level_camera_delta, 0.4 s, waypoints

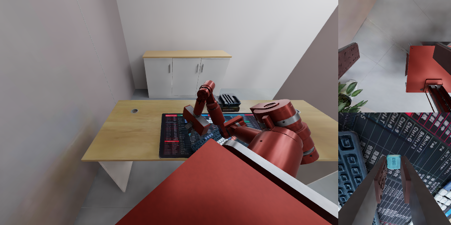R 132 560 461, -5 99 9, -51 -10 85, 15. L -570 554 -21, 1 100 -1, 76 0 65, 94. Base. Head -40 40. Camera 631, 0 64 77, 100 0 0

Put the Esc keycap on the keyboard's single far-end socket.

R502508463500491500485 L500500500 B500500500 E501500
